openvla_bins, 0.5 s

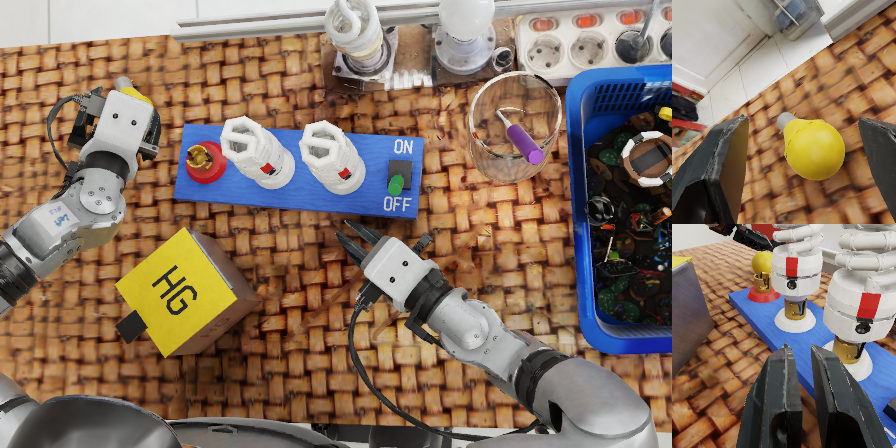R 14 10 775, -71 -57 41, 63 -78 1, 9. L -255 -145 851, 2 -77 63, 88 31 35, 61. Camera 853, -18 -15 -97

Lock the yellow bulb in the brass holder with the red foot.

128 128 128 128 128 128 27 126 133 135 125 150 97 199
